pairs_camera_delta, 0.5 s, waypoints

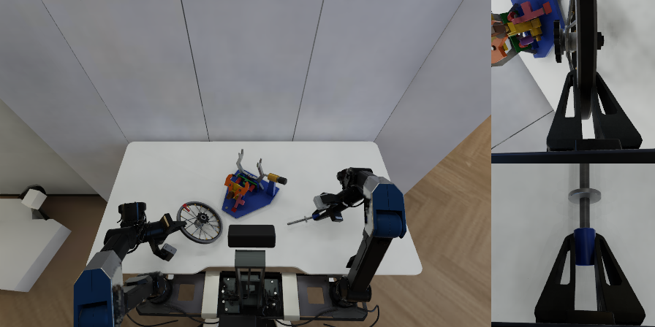R 262 195 942, -59 56 58, -21 -80 56, 17. L -220 214 884, 67 0 74, -53 70 48, 12. Camera 951, -1 -57 -82

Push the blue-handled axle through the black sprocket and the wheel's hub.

R: position x=-126 y=-33 z=-32 rotation rx=+28.2 ry=-7.2 rz=-19.2 grip=-17 | L: position x=+0 y=+0 z=+0 rotation rx=+0.0 ry=-0.1 rz=+0.0 grip=-12
